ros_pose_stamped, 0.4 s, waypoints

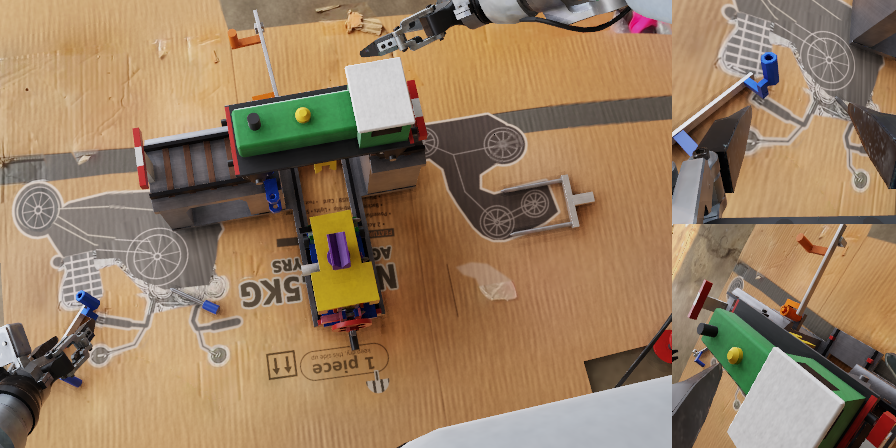R 576 -98 314, 17 72 -67, 51 -64 -57, 100. L 331 382 145, 57 -22 -79, 13 -93 35, 62. Camera 110 65 1206, 26 -6 -96, -22 -98 0
right_pose: {position: {x: 0.5757, y: -0.0983, z: 0.3139}, orientation: {x: -0.888, y: -0.213, z: -0.183, w: 0.364}}
right_gripper: {position: 0.1003}
left_pose: {position: {x: 0.3307, y: 0.3824, z: 0.1448}, orientation: {x: 0.938, y: 0.115, z: 0.288, w: 0.154}}
left_gripper: {position: 0.0624}

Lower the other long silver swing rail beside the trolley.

right_pose: {position: {x: 0.5756, y: -0.0984, z: 0.3138}, orientation: {x: -0.888, y: -0.214, z: -0.184, w: 0.364}}
right_gripper: {position: 0.1014}
left_pose: {position: {x: 0.2363, y: 0.4376, z: 0.0843}, orientation: {x: 0.933, y: 0.138, z: 0.297, w: 0.148}}
left_gripper: {position: 0.0621}
